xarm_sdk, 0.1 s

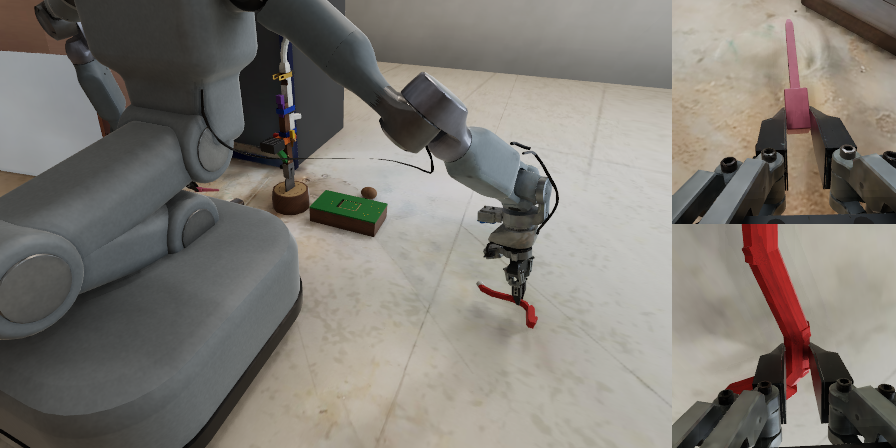R 165 -772 55, -10 -24 -97, 95 -32 -2, 16. L 301 339 53, 26 -61 -74, -92 -40 0, 15. Camera -670 -640 755, 76 33 -56, 40 -92 0
right.set_servo_cartesian([164.8, -772.0, 55.0, -179.1, 14.9, 71.6])
right.set_gripper_position(132)
left.set_servo_cartesian([301.1, 339.1, 52.9, 179.7, -41.9, -66.3])
left.set_gripper_position(123)

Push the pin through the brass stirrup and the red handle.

right.set_servo_cartesian([169.0, -747.4, 69.3, -181.0, 12.4, 73.1])
right.set_gripper_position(0)
left.set_servo_cartesian([307.1, 330.6, 72.6, 185.3, -42.6, -71.0])
left.set_gripper_position(0)
